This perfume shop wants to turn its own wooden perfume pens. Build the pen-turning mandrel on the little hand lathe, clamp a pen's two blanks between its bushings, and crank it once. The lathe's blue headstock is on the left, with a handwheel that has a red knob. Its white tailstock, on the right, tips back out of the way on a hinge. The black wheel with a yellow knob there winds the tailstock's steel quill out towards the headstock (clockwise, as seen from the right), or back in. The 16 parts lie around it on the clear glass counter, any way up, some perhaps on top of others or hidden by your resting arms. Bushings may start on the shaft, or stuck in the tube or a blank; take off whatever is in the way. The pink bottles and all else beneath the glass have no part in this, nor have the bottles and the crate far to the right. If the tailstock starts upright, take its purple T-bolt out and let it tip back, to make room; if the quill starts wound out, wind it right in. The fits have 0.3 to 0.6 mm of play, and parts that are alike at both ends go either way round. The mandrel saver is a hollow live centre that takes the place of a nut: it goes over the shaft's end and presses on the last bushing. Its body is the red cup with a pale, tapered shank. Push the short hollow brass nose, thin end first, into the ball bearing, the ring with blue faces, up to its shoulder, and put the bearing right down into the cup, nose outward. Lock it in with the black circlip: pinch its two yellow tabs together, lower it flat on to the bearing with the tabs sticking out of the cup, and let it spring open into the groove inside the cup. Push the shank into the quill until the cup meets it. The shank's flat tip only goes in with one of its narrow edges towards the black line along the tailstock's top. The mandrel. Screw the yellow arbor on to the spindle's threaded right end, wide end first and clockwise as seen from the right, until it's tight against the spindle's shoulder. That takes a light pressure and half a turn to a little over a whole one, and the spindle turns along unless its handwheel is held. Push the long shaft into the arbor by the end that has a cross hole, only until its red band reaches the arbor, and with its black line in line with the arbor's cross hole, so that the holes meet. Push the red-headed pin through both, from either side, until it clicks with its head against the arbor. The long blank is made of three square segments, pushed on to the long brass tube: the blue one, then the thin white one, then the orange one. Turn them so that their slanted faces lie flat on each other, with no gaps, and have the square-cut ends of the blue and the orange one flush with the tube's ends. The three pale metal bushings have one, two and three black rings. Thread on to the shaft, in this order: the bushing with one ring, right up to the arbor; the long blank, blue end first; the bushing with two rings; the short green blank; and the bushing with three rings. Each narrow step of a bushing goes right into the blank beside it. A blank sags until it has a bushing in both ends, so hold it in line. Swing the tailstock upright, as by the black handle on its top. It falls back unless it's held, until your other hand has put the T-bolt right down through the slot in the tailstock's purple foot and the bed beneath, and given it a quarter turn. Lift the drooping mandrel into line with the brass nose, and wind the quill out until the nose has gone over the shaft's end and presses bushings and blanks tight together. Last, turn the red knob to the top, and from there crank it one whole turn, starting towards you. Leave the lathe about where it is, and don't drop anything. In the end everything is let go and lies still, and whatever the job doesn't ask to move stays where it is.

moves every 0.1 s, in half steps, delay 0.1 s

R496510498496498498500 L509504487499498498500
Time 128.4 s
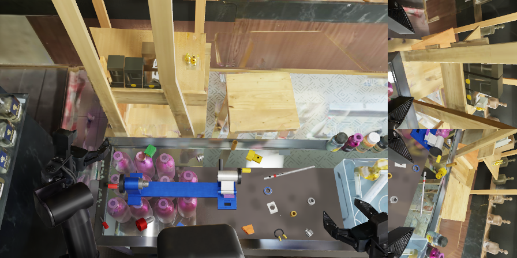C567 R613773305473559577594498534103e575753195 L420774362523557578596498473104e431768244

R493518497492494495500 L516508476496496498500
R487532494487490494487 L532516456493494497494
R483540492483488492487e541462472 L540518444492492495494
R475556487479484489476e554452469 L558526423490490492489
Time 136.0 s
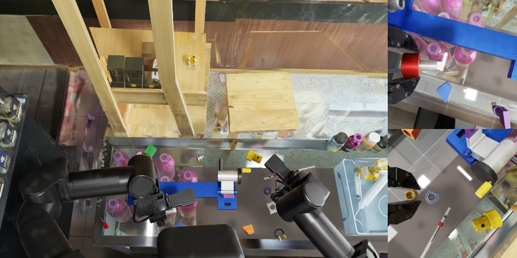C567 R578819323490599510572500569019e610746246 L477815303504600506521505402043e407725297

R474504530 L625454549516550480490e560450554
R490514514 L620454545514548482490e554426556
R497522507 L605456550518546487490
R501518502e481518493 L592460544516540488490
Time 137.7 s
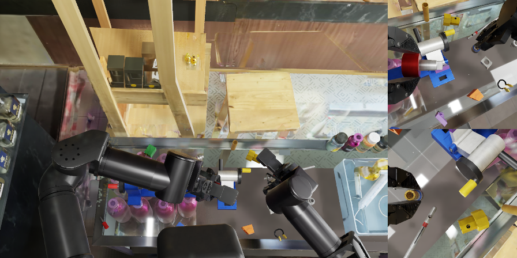C567 R574823328490599511572500570019e605750252 L521799321534593513463526411043e427704312

R503504501
hold
hold
hold
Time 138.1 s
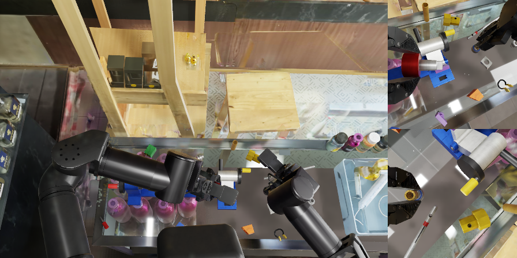C567 R575823328489599511572500570019e605751250 L521799321534593513463526411043e427704312

hold
R497500499
hold
R497502499
R499504498
R499508498
R499508498e488512489
R500506500e486512490
R498506497
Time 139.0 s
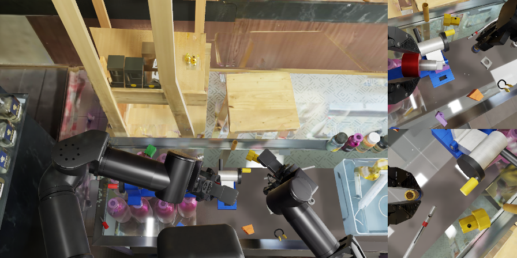C567 R575824329489599512572499570019e604752250 L521799321534593513463526411043e427704312

hold
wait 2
R500502500
R500506500
R500508500499500498490
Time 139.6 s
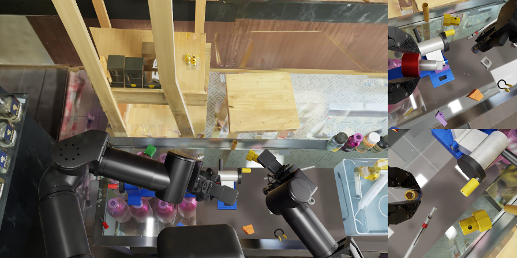C567 R574825328489599511572500570019e603753249 L521799321534593513463526411043e427704312

R500506500
R500508500498500497490
R499508498
R499508498496500498490e485510502
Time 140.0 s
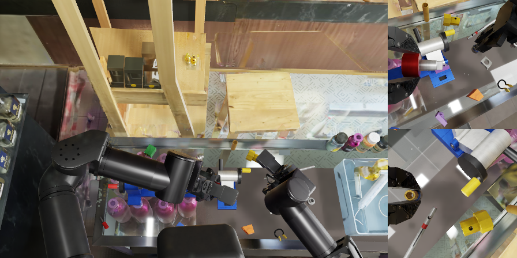C567 R574827328490599510572500570019e602753250 L521799321534593513463526411043e427704312

R499508498e482512502
R494508499
R498504497
R498504497
